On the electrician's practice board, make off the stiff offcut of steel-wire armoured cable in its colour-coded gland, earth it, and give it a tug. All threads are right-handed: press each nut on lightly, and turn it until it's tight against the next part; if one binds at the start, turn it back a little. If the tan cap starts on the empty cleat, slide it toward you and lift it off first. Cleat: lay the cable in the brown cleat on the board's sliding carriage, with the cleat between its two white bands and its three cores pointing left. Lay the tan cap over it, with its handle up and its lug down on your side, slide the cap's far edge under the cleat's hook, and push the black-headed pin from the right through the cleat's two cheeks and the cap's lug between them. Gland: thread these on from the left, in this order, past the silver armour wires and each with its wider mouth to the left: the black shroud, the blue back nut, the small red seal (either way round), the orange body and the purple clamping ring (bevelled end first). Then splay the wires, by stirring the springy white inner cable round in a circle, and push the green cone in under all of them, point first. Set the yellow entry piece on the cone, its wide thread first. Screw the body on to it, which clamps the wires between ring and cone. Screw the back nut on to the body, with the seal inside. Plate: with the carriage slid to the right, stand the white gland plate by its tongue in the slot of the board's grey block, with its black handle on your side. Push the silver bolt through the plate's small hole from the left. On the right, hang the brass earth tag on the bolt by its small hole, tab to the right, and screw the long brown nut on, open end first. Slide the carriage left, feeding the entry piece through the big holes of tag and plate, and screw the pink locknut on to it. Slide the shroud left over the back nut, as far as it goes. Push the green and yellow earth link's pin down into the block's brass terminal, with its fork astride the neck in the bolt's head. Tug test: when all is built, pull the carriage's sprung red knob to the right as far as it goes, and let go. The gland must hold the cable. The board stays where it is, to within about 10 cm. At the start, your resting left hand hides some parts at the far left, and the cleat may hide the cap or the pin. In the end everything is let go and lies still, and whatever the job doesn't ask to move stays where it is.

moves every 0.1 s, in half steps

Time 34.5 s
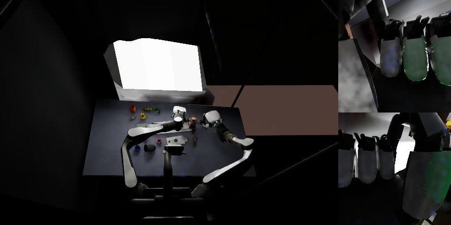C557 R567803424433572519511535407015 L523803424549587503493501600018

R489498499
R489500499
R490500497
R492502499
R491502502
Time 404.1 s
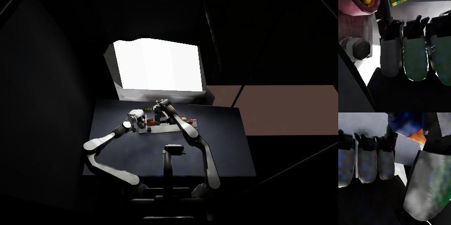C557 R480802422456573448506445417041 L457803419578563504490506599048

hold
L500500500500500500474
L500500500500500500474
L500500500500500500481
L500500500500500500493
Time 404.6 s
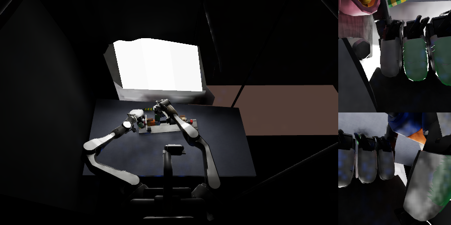C557 R480802422456573448506445417041 L457803419578563504490506599034

L500500500500500500493
L500500500500500500494
L500500500500500500504
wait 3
L503500500517500502500
L501500502531500504500
L499500498539502508500
L499500498541500507500
L496502498524500504500
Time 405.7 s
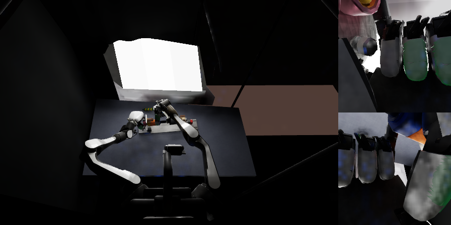C557 R480802422456573448506445417041 L457803419577561518490485598034

L497502500511500504500
hold
hold
hold
hold
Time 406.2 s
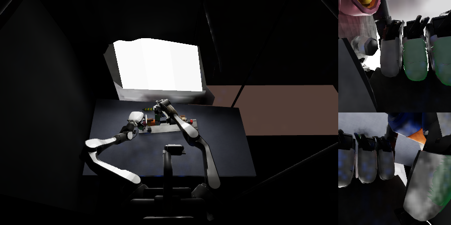C557 R480802422456573448506445417041 L457803419577561520490481598034

L501500502515500503500
L501500502528500504500
L500500500536500505500
L500502500538500506490
L500502500524500504490
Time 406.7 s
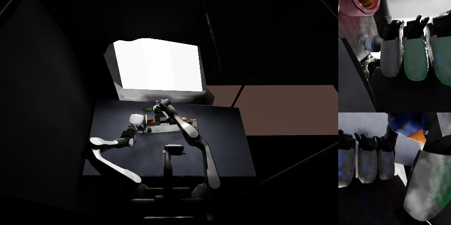C557 R480802422456573448506444417041 L457803418575558532491461592035

L501502502508500501490
L500502503
hold
hold
hold
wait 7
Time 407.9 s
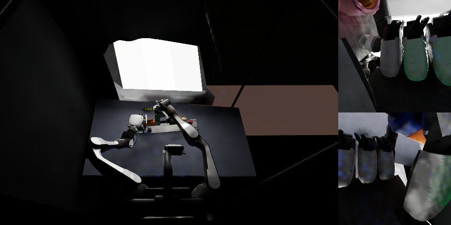C557 R480802422456573448506444417041 L457803418575556534490458590035

R503500500500500500525 L500502503501500502519
R508500501500500500525 L500502503501500502519
R508500501500500500517 L500502503501500502514
R515500506503500498511 L500502500499500498508
R531482517514498489507 L470498500496494511500
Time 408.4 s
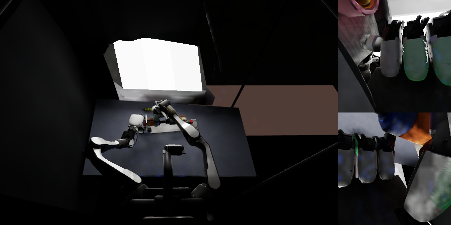C557 R478802420455572448507445417055 L456803419573558535492456589043

R548464526524494482505 L440494504493486523500
R548464526521494484500 L445492505493488518500
R566466527524496482500 L454478526493490518500
R582474525528496478500 L452476542490488526500
R572484520521494481500 L470478536493490513500
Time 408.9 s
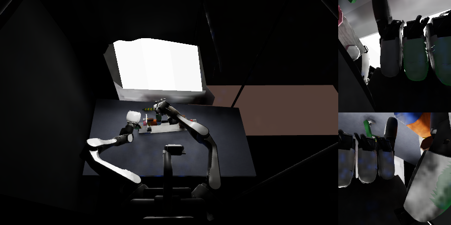C557 R485795422466585459507458409056 L445802423556574536492461592043

R576486520522494483500 L490474549491492512496
R583486522528496481500 L498478562487492523500
R570488519523496484500 L513478553490494510500
R576492517522496483500 L537482555489498506500
R583494516528496481500 L539492561483498518500
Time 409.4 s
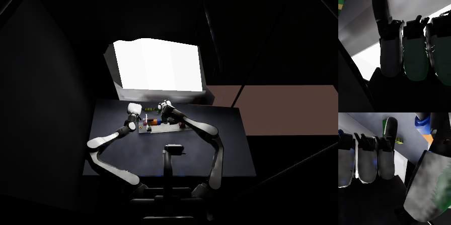C557 R495793423475592471507472404056 L441799434540586532493468594043

R571498513522496483500 L545492551488500507500
R577500514524496482500 L560494552486502505500
R582500515528496481500 L559504556481504518500
R571498513522496483500 L554504547486502508500
R575502512521498481500 L570506544486506505500
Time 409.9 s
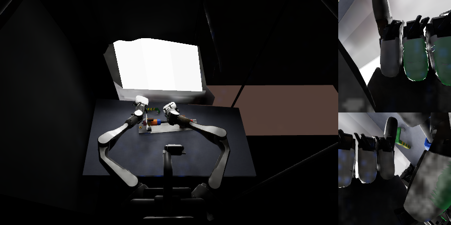C557 R508793423488599488511489401056 L449799447524595519498481598043

R582502515528496481500 L571516546481512515500
R568502513522496483500 L558514539486508508500
R549502510511500489500 L567514534489510506500
R528496514508502494500 L560520529489514511500
R520492512506502495500 L555522528489512509500
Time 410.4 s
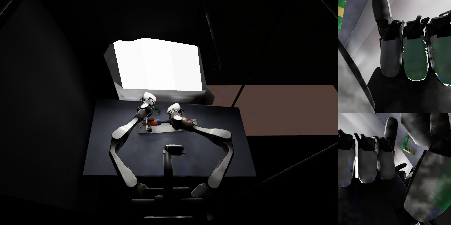C557 R516795423495600498511498401056 L457802454512599506507493599043

R517492512505502496500 L545514518494508502500
R517492512 L540514512497506502500
R515492513505502496500 L529514511498508507500
R513494510 L525516509498508507500
R511498507 L526514508498508504500
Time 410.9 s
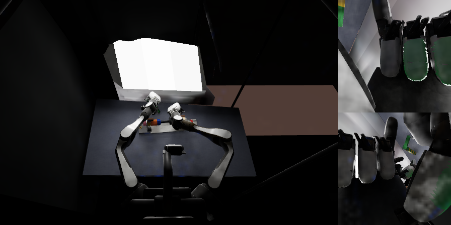C557 R517794424496600499511500401056 L465805458506600502515497599043

R505498504 L522514506498506501500
R504498502 L519512505498504501500
L515512506498504504500
L516512505498506504500
L517510502
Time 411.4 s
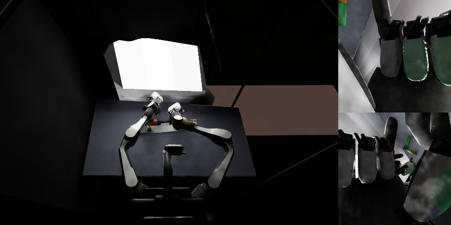C557 R518794424496600500511500401056 L468807460502600500520499598043

L513506500
L504502499
hold
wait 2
R500514500 L498514501
R500526500 L497522500
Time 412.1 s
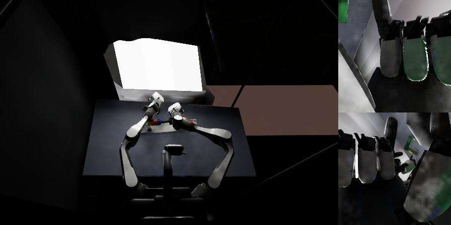C557 R518794425496600500511501401056 L470808460503600501521499598043

R500532500 L496528498
R499522498 L500518497
R497516500 L503514500
R494516499 L503514500
R496520498 L503514500
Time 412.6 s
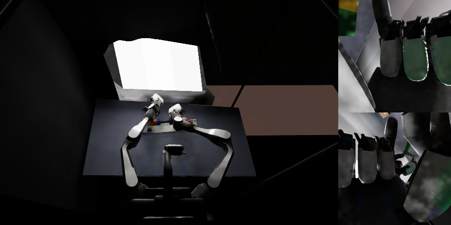C557 R519799425497600500510501401056 L469813460503600500520499598043

R498522497 L502516499
R496520498 L502516499
R497518500 L504514499
R496510498499498498478 L504508499500502500460
R496506498499498498478 L504504499500502500460
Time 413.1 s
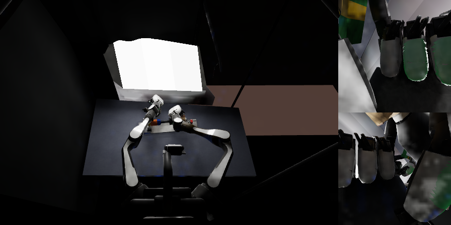C557 R519802425497600500510500401049 L469815460503600500521499598024

R496504498500500500484 L503502500500500500471
R496502498498500501495 L500500500500500500487
R496504498 L502500499500500500487
R496504498 L502502499500500500487
R496502498
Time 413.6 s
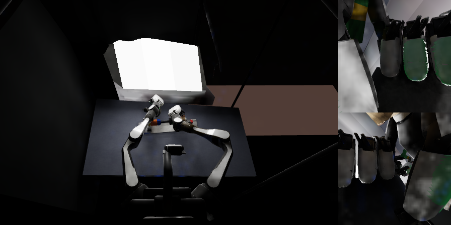C557 R519802425497600500510500401039 L469815460503600501521499598017

R496502498
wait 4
L492480499502502483490
L485460497504504466490
L468444495505500458490
L449436496507496459490
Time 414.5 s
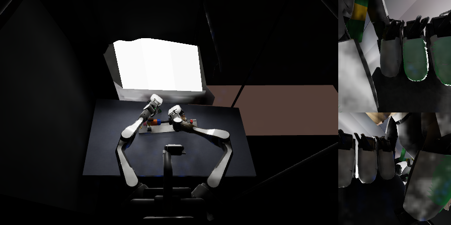C557 R519802425497600500510500401039 L470811457524597501522494597017

L440434491508494461490
L439434487507492459490
L438438479506492462490
L439438474505492461490
R485500497 L436442466505492461490
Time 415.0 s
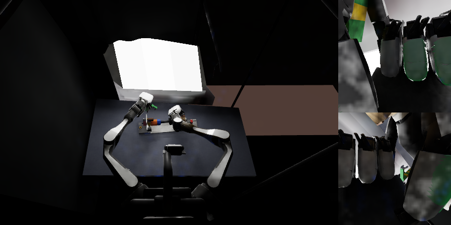C557 R519802425497600500510500401039 L462798453556583506514484598017

R469500496 L434446460505490461490
R456500496 L430452453502488463490
R448500492 L431458447500488464490
R457498493 L448470462500492477490
R462498494 L450476458500492480490
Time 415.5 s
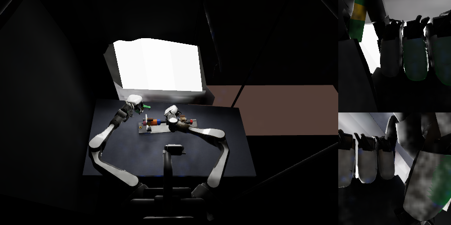C557 R512802425498600500510500400039 L452790443576564510502482598017

R462500494 L454476447497492477490
R464500493 L464478447496494475490
R464498493 L457488442494492479490
R465498494 L462492438492492481490
R465498494 L468496439492494483490
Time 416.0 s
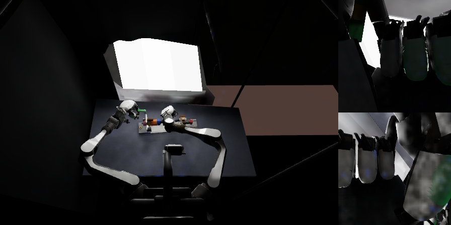C557 R506802424498600500510500400039 L445786429588547511493489599017

R474500495 L474496457494496489490
R485500497 L490502467494496492490
R490498497 L502508473493498491490
R494498499 L509510475494500489490
R494498499 L507510479495500494490
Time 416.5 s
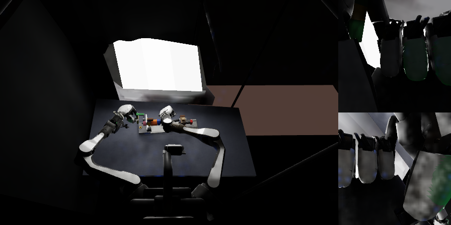C557 R503802424498600500510500401039 L445788422591540510491496599017

R496500498 L506508485495500494490
L506504488495500494490
L504504489498500494490
L506506488498500494490
L506504488498500494490
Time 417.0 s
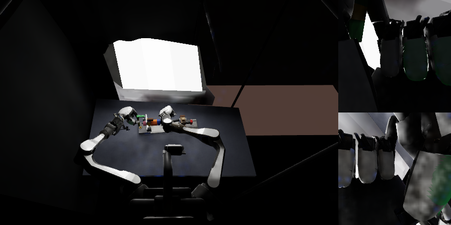C557 R503802424498600500510500401039 L446790419593535509491500600017

L502502493
hold
L500496500
L500494503
L500494503
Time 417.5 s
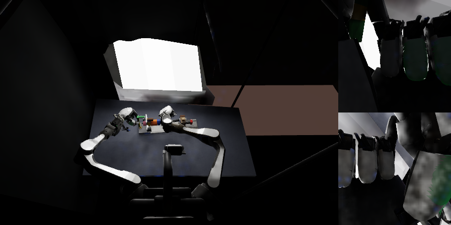C557 R503802424498600500510500401039 L447791418593535508491500600017

hold
R494498499
R490498500500500503500
R483498498
R480500498
R470500498
R463502498
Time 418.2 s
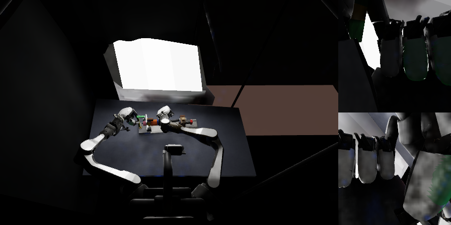C557 R498802423496600500511500401039 L447790418594534509491500600017

R472502499
R476502498500500497500
R480502500
R480502500
R482502499
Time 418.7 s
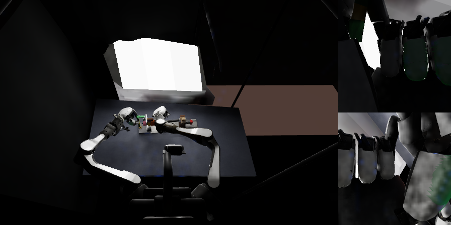C557 R491802422497600500511500401039 L447790418594534509491500600017

R493502501
R496502501
R493502501
R494502502
R493502501
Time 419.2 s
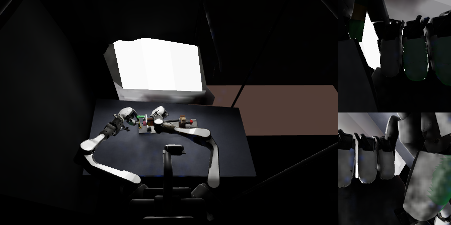C557 R489802422497600500511500401039 L447790418594534509491500600017

R490502500
R490502500
R493502501
R493500501
R493500501
R494500499
R494502499
R494502499
R494500499
R494500499
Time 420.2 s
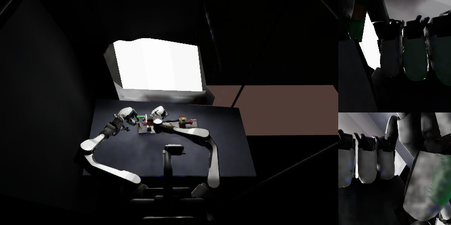C557 R489802422498600500510500400038 L447790418594534509491500600017

R496500498
R496502498
R496502498
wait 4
R494500499
R493500498
R490500497
R488500494
R489500496
R489502496
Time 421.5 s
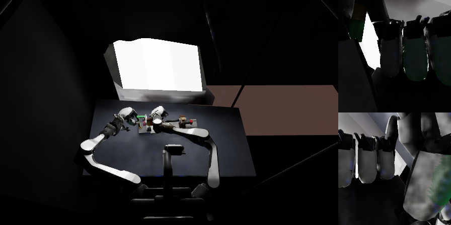C557 R489802422499600500509500400038 L447790418594534509491500600017

R489502496
R489502496
R489500496
R491502495
R492502496
R492500496
R492500496
R492502496
R492500496
R492500496
R492500496
R492502496
R492502496
R492500496
R498500497500498500525
R503500498500498500525
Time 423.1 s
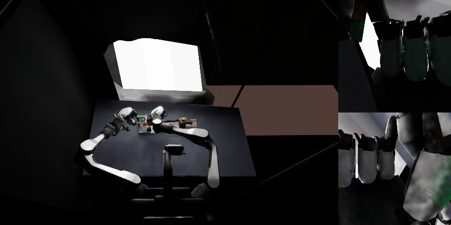C557 R488802422498600500509501400041 L447790418594534509491500600017

R512500499500500500519
R528502501500502497511
R545474506505506504500
R558448506510510510500
R570428512513514510500
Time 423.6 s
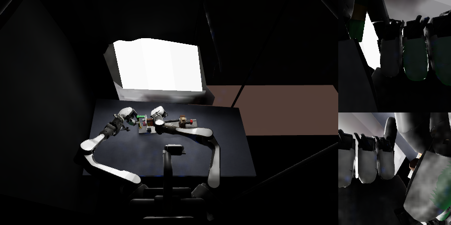C557 R487797420488599502513504401056 L447790418594534509491500600017

R568448518510514503500
R588458528513514500496
R607458531516516505500
R625450534519518508500
R608462535513518500500
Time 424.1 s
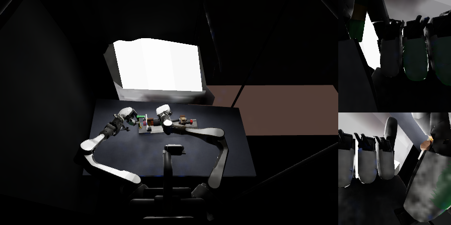C557 R493789419476597508511511401057 L447790418594534509491500600017

R614470536513518500500
R617474530515516506500
R629474529517514509500
R619482532513516500500
R624490533513516500493 L500502500500496497490
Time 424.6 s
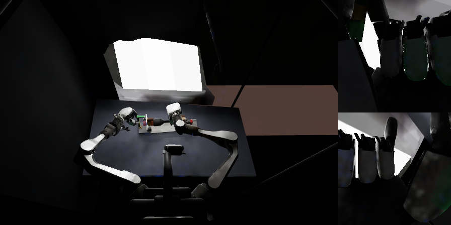C557 R508784422464592515507519402056 L446790418594534509490500600017

R626494532515512506493 L500504500504492495490
R633496528515508509495 L503506498504492492490
R623496531512514499500 L504508495502496496490
R626500532512512499500 L502508496
R622506530509508505500 L502508499
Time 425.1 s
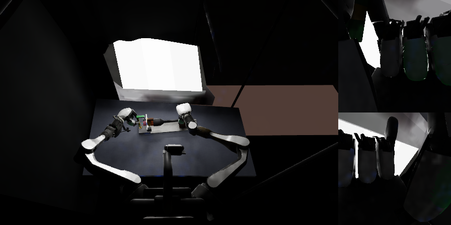C557 R521785423449585517508524403051 L446791418594531514486498599017

R632514527509502505500 L500510500
R621506532509510495500 L502508499
R624514536505510491500 L502506499
R615522534500506500500 L500504500
R619532532498502497500 L500504500
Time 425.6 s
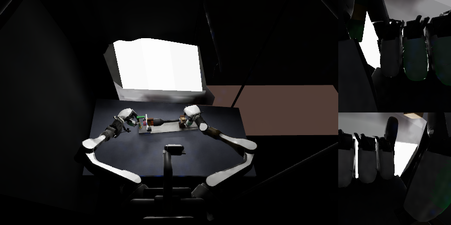C557 R532791423439578509511520403051 L447791418594531513486498599017

R611520535504506489500 L500506500
R592516537505508486500
R571516533504508489500
R563518529503508490500
R555516528504506489500
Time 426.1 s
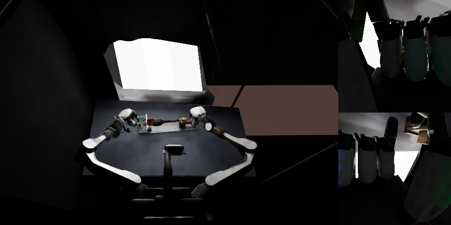C557 R543800424438579501512511401051 L447792418594531514486498599017

R550508529507508489500
R548502529508508491500
R546500527508506491500
R548500529510506490500
R548500529510506490500
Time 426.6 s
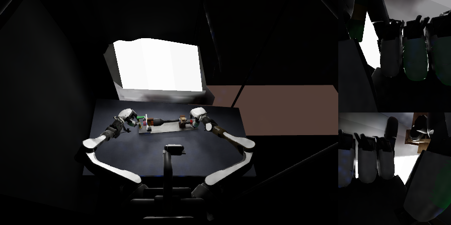C557 R545804424439579498513507401051 L447792418594531514486498599017

R546498527509506493500
R545492528511506491500
R543488530514506489500
R540482529514508492500
R536482527512508493500
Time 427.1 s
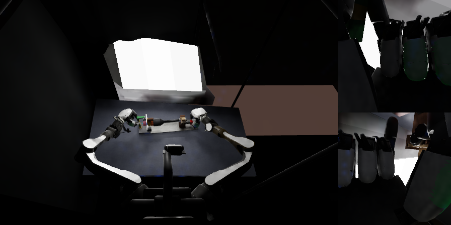C557 R546806424439579496513505401051 L447792418594531514486498599017

R536482527512506493500
R536480527514506492500
R532484521511506494500
R521488514506504498500
R511494507
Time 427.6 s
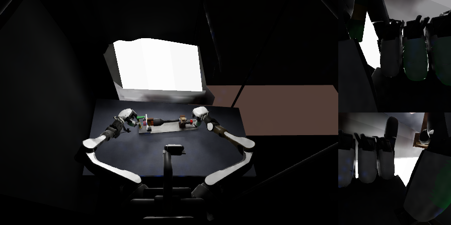C557 R549804427441581501511509401051 L447792418594531514486498599017

R505498504
hold
hold
hold
L501500502502500499490
L500500503503498500490
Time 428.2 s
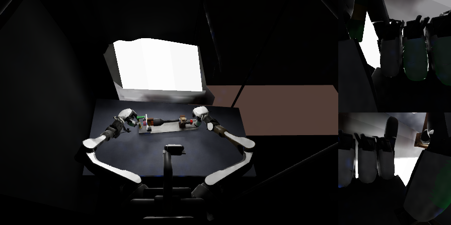C557 R549804427442581501511510401051 L446792418594531514486497599017

L501504502
L503506500
L504508499
L504510499
L502508499
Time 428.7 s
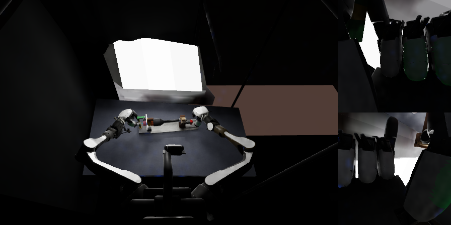C557 R550804427442581501511510401051 L447793418594531515485497599017

L500508497
L497508500
L498508501
L500510500
L502510499
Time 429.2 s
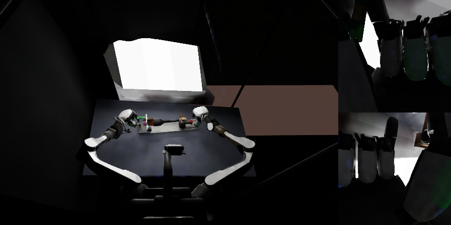C557 R550804427442581501511510401051 L447795418594530515485497599017

L502512499
L502514499
L502516499
L499516498
L500510500
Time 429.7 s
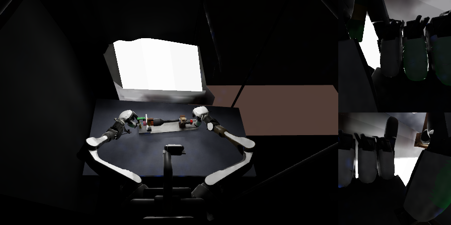C557 R549804427442581501511510401051 L447797418594530515485496599017

L502506499
L502506499
L502506499
L502506499
L502506499
L502504499
hold
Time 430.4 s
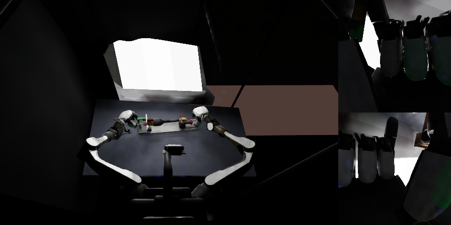C557 R549804427442581501511510401051 L447797418594530515485496599017

hold
hold
hold
L500504500
L500506500
L500506500
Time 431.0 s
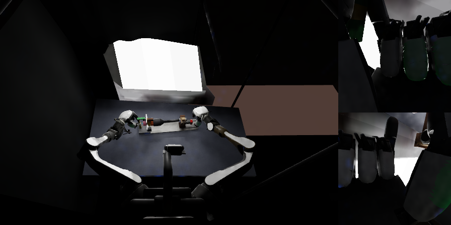C557 R549804427442581501511510401051 L447797418594530515485496599017

L499506498
L499506498
L500506500
L500506500
L499506498
L499504498
L500504500
L500504500
L499504498
L499504498
L499504498
L499504498
L499504498
L499504498
L499500498
L499498498
L499498498501500502529
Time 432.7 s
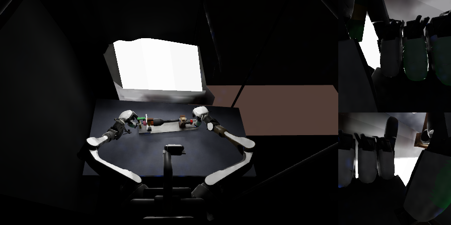C557 R550804427442581501511510401051 L447797418594530515485496599017

L499498498500500500529
L499498498500500500523
L501488502502500496513
L498484504503500498509
L498488504503500498506
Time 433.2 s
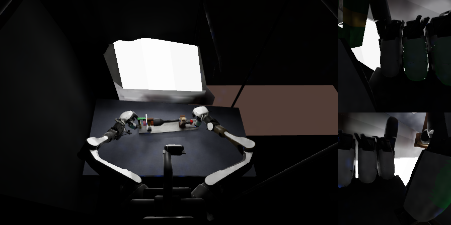C557 R549804427442581501511510401051 L447799418594531514486497599034

L497492502502500499505
L498494501
hold
R493512501 L479492499
R484522502 L456488496
